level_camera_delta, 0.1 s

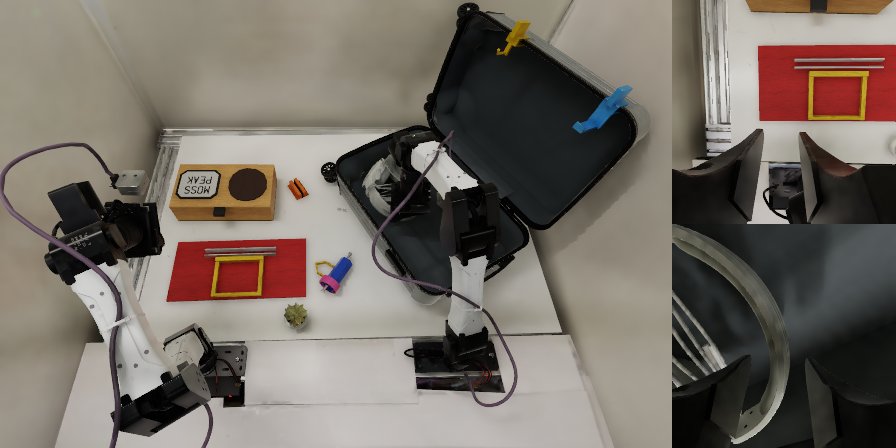R 183 869 567, 12 99 -9, -10 -7 -99, 49. L -371 671 365, -4 74 67, 100 1 5, 31. Camera 950, 1 86 52, 100 -2 0

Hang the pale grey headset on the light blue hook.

R501502499499500500458 L500500500500500500501
